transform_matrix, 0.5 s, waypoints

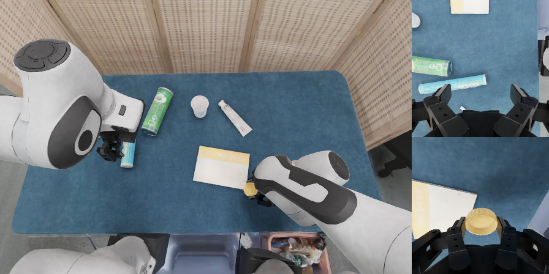R 285 -138 95, -10 42 -90, -97 -25 0, 44. L 331 249 320, 0 2 -100, -100 3 0, 85. Camera 158 1 878, 35 6 -93, 15 -99 -1
right matrix: 0.223 -0.969 -0.101 0.285 -0.876 -0.245 0.416 -0.138 -0.428 -0.004 -0.904 0.095; gripper: 0.044
left matrix: -0.026 -1.000 0.001 0.331 -1.000 0.026 0.016 0.249 -0.016 -0.001 -1.000 0.320; gripper: 0.085

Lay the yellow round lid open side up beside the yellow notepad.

right matrix: 0.222 -0.970 -0.099 0.281 -0.877 -0.243 0.415 0.011 -0.426 -0.006 -0.905 0.091; gripper: 0.004
